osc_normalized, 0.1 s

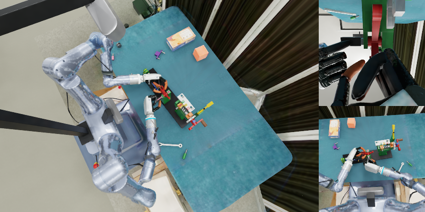R 326 10 120, 59 13 -80, -14 99 6, 18, tips -35 95 111, -58 112 138, -43 77 79, -57 76 66, -73 78 56. L 367 37 159, 13 -99 -7, 99 13 0, 27, tips 13 94 119, 35 123 141, 30 83 80, 44 81 69, 59 84 56. Camera 197 -224 1051, 12 20 -97, 87 -50 0

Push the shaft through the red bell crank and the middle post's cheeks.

[0.009, -0.003, 0.003, 0.000, 0.000, 0.000, 0.71, 0.000, 0.000, 0.000, 0.000, 0.000, 0.000, 0.000, 0.000, 0.000, 0.000, 0.000, 0.000, 0.000, 0.000, 0.000, 0.000, 0.000, 0.000, 0.000, 0.000, 0.000, 0.37, 0.000, 0.000, 0.000, 0.000, 0.000, 0.000, 0.000, 0.000, 0.000, 0.000, 0.000, 0.000, 0.000, 0.000, 0.000]
